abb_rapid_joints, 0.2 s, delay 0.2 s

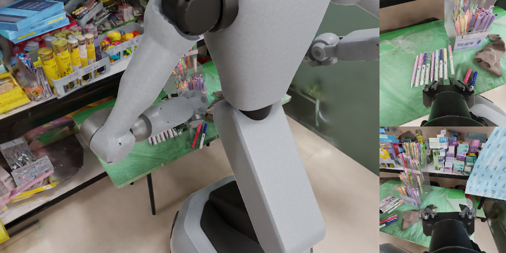R joints -118 51 44 115 30 -5 -12, 313 -328 208, 81 22 -55, 28 -96 4, 90. L joints 60 -54 37 -102 -61 20 -52, 284 75 29, 49 -13 -87, -26 -97 0, 20. Camera -542 531 968, 61 -37 -70, -52 -86 0
T_ROB_R: MoveAbsJ [-118.0,51.3,44.2,115.5,30.2,-4.6,-12.1], vmax, fine, tool0;
T_ROB_R: g_MoveTo 89.8;
T_ROB_L: MoveAbsJ [59.7,-53.6,36.7,-102.1,-60.9,19.7,-52.0], vmax, fine, tool0;
T_ROB_L: g_MoveTo 19.8;

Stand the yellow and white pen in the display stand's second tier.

T_ROB_L: MoveAbsJ [58.9,-54.0,36.7,-101.0,-61.0,20.1,-51.0], vmax, fine, tool0;
T_ROB_L: g_MoveTo 18.3;
